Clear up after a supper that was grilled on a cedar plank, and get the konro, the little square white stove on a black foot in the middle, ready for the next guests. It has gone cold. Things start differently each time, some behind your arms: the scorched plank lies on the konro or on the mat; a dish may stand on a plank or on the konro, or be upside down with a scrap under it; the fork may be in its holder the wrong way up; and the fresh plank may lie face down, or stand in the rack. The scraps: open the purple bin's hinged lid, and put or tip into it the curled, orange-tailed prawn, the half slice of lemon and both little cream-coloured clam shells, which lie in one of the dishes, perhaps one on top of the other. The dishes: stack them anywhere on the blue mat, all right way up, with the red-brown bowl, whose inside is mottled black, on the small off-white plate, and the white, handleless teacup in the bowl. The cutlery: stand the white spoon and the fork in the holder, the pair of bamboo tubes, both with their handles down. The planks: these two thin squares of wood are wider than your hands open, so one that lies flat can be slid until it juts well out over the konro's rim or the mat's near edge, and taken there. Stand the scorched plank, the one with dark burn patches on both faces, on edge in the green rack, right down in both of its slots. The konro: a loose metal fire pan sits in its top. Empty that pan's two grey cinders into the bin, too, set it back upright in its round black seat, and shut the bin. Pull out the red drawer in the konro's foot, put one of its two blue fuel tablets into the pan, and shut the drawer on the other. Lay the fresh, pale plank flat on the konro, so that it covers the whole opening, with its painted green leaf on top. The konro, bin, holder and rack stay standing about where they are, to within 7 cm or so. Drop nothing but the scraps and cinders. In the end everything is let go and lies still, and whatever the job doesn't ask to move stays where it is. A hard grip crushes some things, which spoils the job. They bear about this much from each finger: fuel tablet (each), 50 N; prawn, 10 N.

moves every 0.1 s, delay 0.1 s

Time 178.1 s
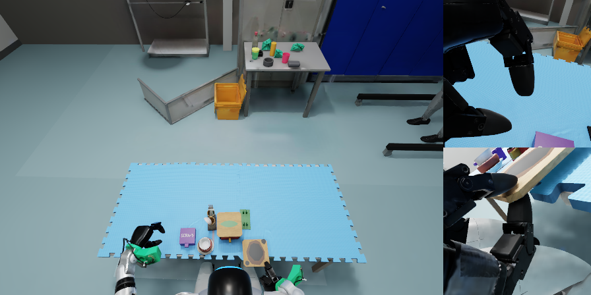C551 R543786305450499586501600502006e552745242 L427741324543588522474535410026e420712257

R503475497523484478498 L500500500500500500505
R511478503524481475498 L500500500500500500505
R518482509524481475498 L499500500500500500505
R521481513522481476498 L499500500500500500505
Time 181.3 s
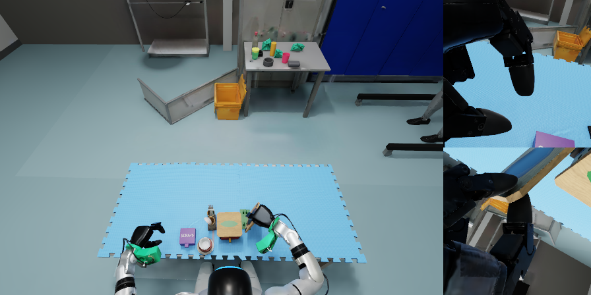C551 R530748345491591540407478530006e572721284 L427741324543588522474535410026e420712257

R496515513511479477498 L500500500500500500505
R495506513508484482498 L500500500500500500505
R492499512505489487498 L500500500500500500505
R488494511503495494498 L500500500500500500505
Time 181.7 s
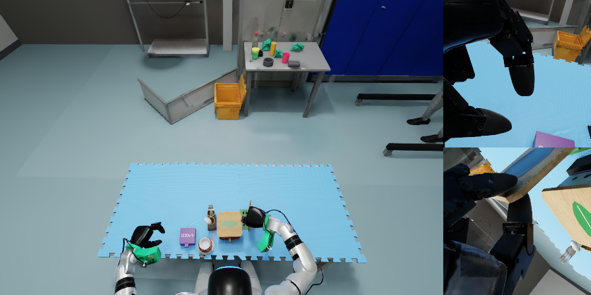C551 R527754348502589546400499507006e568719291 L427741324543588522474535410026e420712257

R486493511503498498498 L500500500500500500505
R492493509 L500500500500500500505
R498490509503501500498 L500500500500500500505
R501488509504502501498 L500500500500500500505
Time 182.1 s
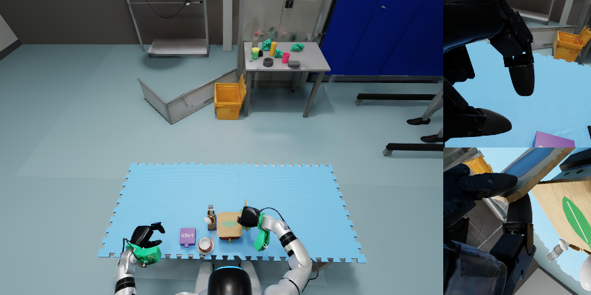C551 R524755349504589546400502504006e566719294 L427741324543588522474535410026e420712257

R501488508503502501498 L500500500500500500505
R500488507503501501498 L500500500500500500505
R500489506503501501498 L500500500500500500505
R500491505503501502498 L500500500500500500505
